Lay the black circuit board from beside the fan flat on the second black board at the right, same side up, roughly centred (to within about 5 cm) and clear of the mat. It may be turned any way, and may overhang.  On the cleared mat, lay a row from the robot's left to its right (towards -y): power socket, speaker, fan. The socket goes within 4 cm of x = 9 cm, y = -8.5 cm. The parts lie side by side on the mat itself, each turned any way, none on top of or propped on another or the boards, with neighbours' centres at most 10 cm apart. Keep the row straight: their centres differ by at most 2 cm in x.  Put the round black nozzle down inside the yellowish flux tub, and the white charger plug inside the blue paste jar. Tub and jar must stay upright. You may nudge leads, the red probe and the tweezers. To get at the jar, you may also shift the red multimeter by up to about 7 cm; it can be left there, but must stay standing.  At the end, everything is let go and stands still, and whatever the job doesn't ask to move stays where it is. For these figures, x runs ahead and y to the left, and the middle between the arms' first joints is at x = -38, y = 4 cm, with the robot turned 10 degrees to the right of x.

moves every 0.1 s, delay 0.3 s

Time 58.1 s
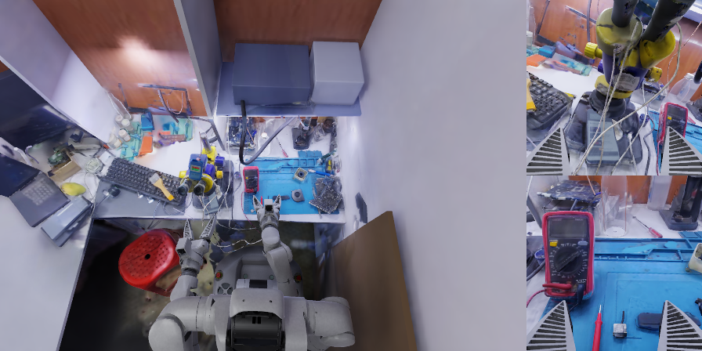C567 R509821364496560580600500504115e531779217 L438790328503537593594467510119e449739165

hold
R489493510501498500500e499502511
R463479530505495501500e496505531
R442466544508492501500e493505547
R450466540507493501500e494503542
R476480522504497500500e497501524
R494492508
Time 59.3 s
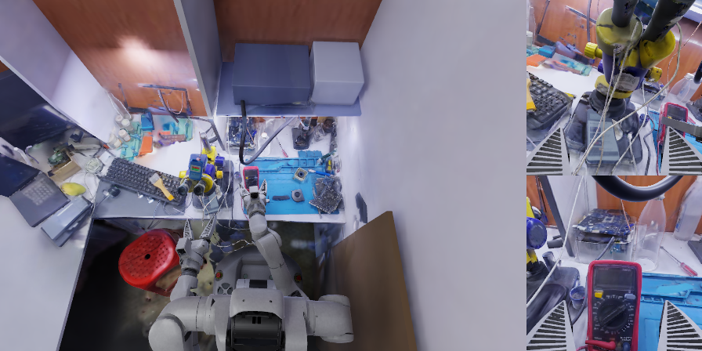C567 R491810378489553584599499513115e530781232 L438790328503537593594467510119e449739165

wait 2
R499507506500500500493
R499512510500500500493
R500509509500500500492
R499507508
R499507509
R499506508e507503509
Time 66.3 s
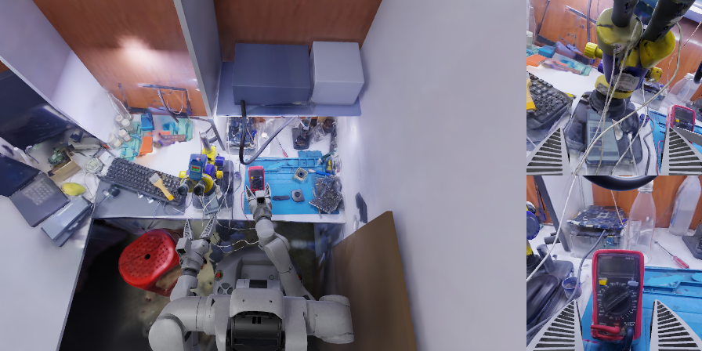C567 R497812374488553584599501514089e538784228 L438790328503537593594467510119e449739165

R502500498501501500491
R501500500501501500495
R501500500
hold
hold
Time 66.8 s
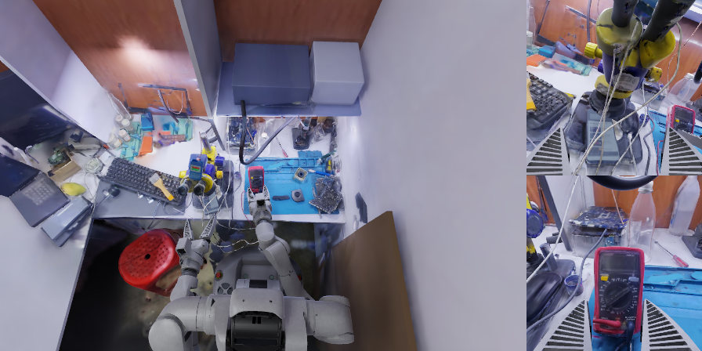C567 R497812372488552585599501514066e540784225 L438790328503537593594467510119e449739165

hold
hold
hold
R499503495500501499500e499499495
R497511482501504499500e498496478
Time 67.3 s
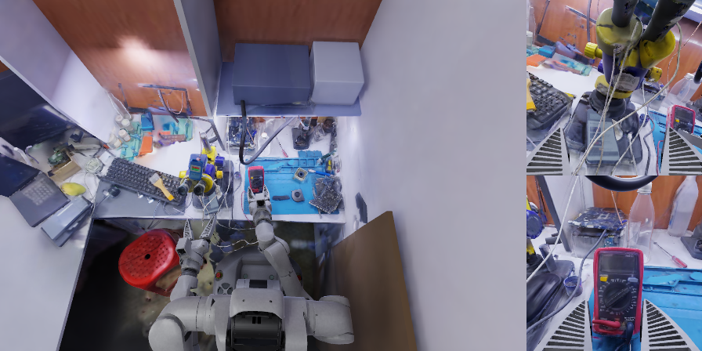C567 R497812372488551585599501513065e539783224 L438790328503537593594467510119e449739165

R494519465502508499500e496490459
R491522448502510500500e494484446
R489517439502511501500e494479443
R489511442501510502500e495478451
R492507459500506502500e497484468
R498503482500503502500e499492485
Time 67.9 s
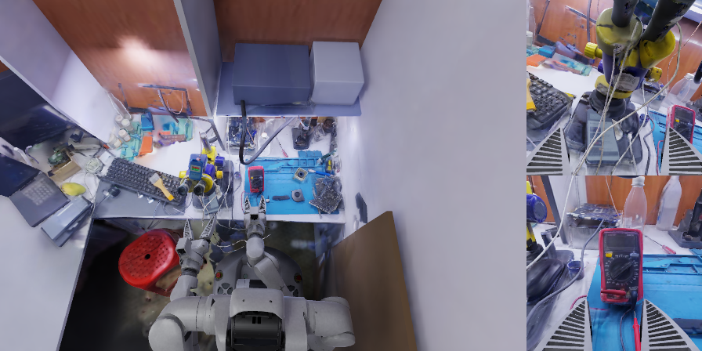C567 R494817357499548588600498502065e538780210 L438790328503537593594467510119e449739165

R500501496
hold
hold
hold
hold
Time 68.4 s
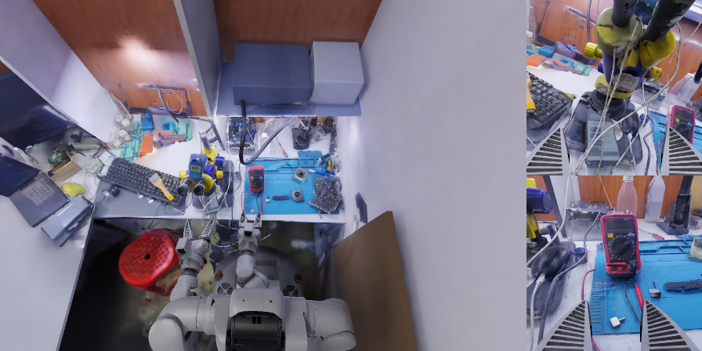C567 R492820344505547588600500494065e536774198 L438790328503537593594467510119e449739165

R501507503500500500495
R501514505500500500495
R500512505500500500490
R499510505500499500490e492497500
R499510506500499501490e491497500
R500511503500500501490
R500507502500500500490
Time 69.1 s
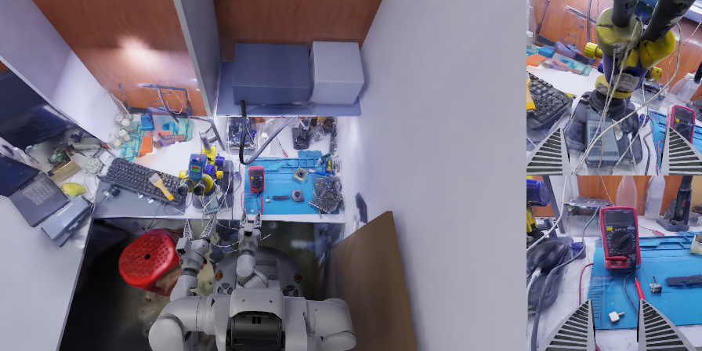C567 R492824345505547588600500494054e536774199 L438790328503537593594467510119e449739165

R500506502500500500490
R500505503500500500490
R500505504500500500492
R500504505
R500504505
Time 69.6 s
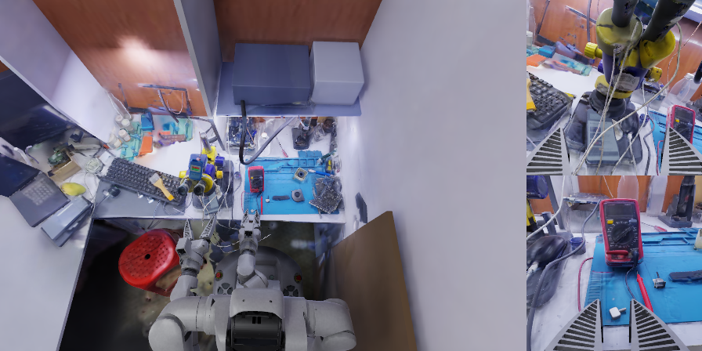C567 R492828346505547588600500494033e534774199 L438790328503537593594467510119e449739165

R499504504
R499502503500500501495
R499500503500500501495
R500500503500500501490
R500500503500500501490
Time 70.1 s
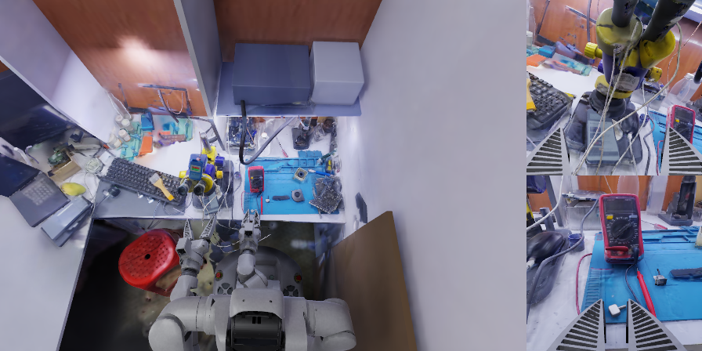C567 R492830346505547588600499494026e534774200 L438790328503537593594467510119e449739165

R500500503500500501491
R500500502500500500494
R499500501500500500495
R500500500500500500495
R500500500500500500505
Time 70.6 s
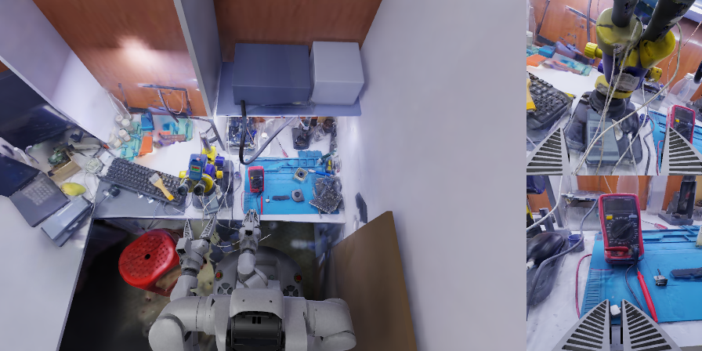C567 R492830347505547588600500494013e534774200 L438790328503537593594467510119e449739165

hold
hold
hold
R500487500500499500500
R500474500500498500500
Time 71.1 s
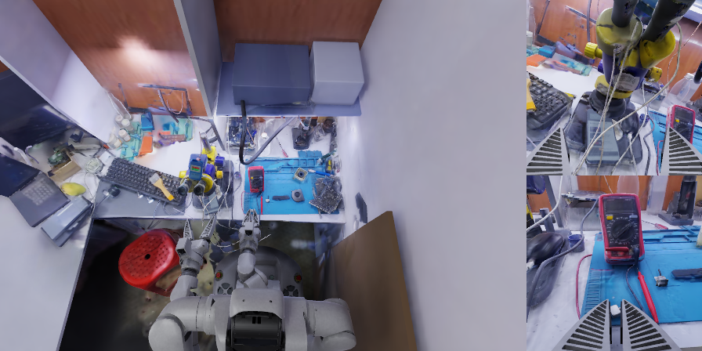C567 R492830347505547588600500494012e534774200 L438790328503537593594467510119e449739165

R493468506500496500500
R489468512500495499500
R484475523500496499500
R481483530501497500500
R480488531501497500500
R481493532500497500500
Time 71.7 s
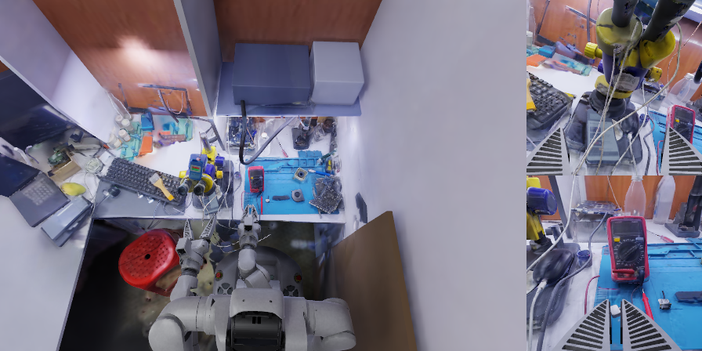C567 R489818351501548588600500499012e533775203 L438790328503537593594467510119e449739165

R481496530500497500500
R483497527e497507532
R487498520500498500500e502507527
R491497517
R492499513501498499500
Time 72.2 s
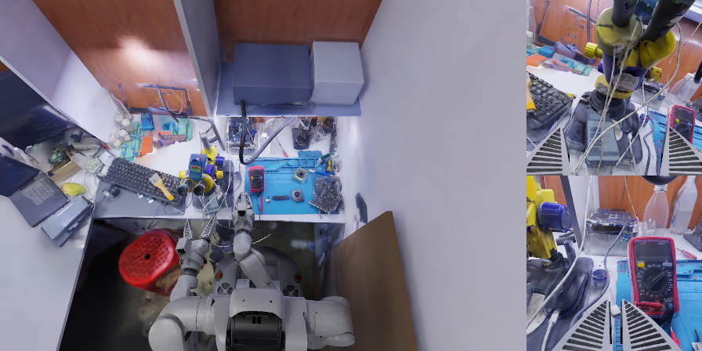C567 R480815365496548588600500504012e526777216 L438790328503537593594467510119e449739165

R493501512
R494500510
R494499508e504504514
R496499507500499501500e506505513
R498498507
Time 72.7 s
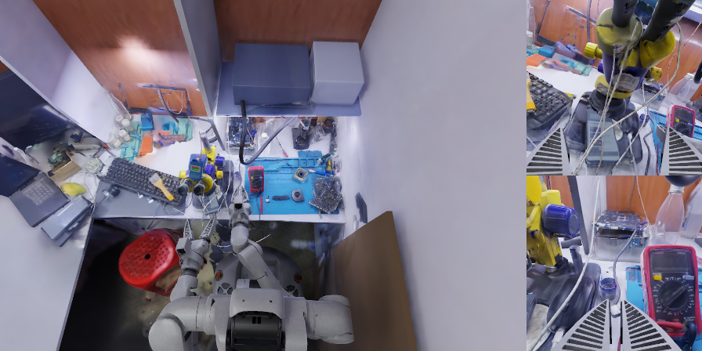C567 R476815372494547588600499507012e526779225 L438790328503537593594467510119e449739165

R498500505
R497501505
R496499506
R497499504e504502508
R499499502e505503506
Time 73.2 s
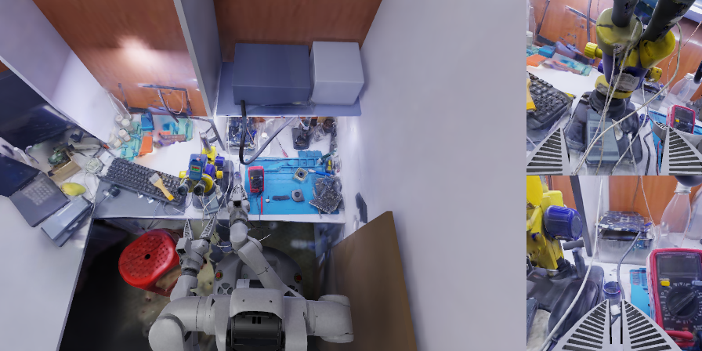C567 R474815375493547588600500508012e527780230 L438790328503537593594467510119e449739165

hold
hold
hold
hold
R497501511
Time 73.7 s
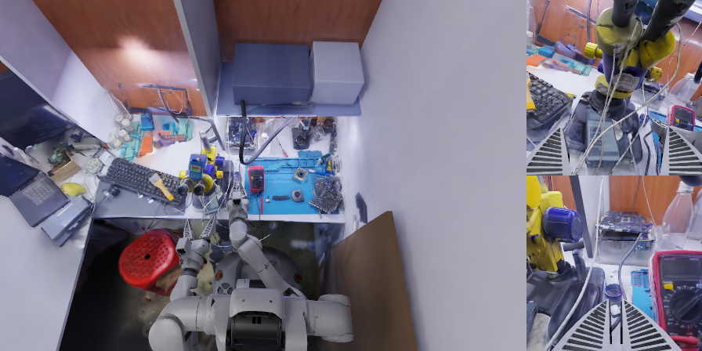C567 R474815377493547588600500508012e528780233 L438790328503537593594467510119e449739165

R494502522
R493501530
R492500528
R494500522e500498524
R495502517e503500521
R499502516
R499502512
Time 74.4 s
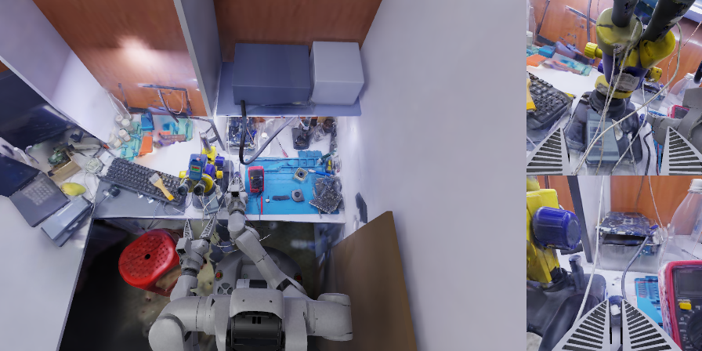C567 R471817386493547588600500508012e525779241 L438790328503537593594467510119e449739165

R499504508
R499505506
R499506505
R499503503e506502507
R500503503e507502507
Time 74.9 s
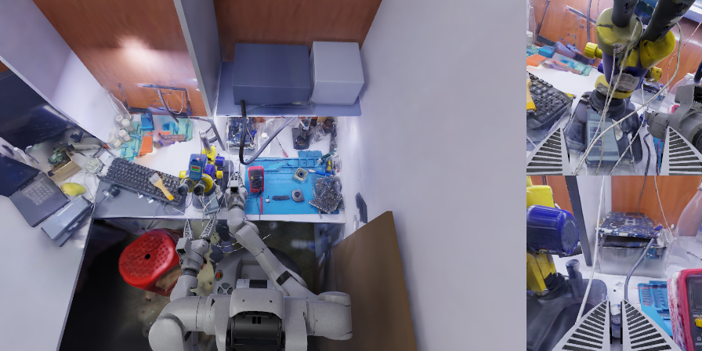C567 R470818392493547588600500508012e526778247 L438790328503537593594467510119e449739165

R502503504
R501505503
R500505502
R499503501
R499502500
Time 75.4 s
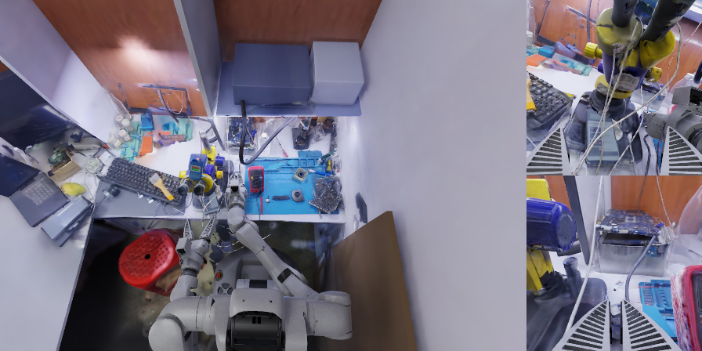C567 R470820394493547588600500508012e527778250 L438790328503537593594467510119e449739165

R499502499
R499502499
R499502499
hold
hold
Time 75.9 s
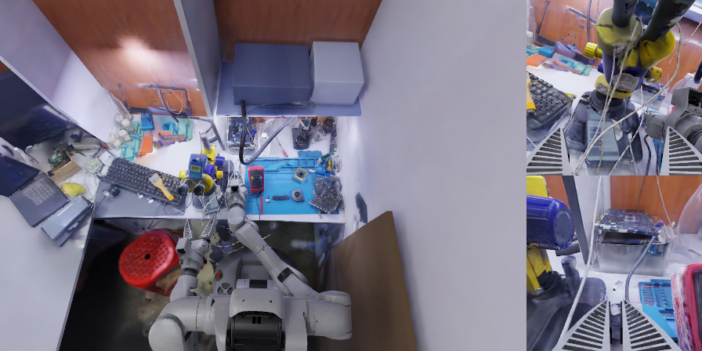C567 R470821394493547588600500507012e527778250 L438790328503537593594467510119e449739165

hold
hold
hold
hold
hold
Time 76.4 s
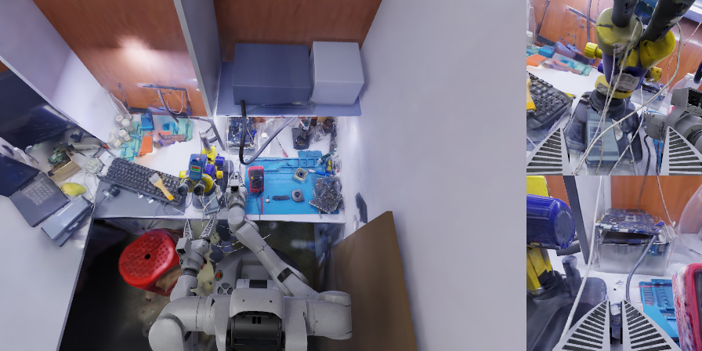C567 R470821394493547588600500508012e527778250 L438790328503537593594467510119e449739165

hold
hold
hold
hold
hold
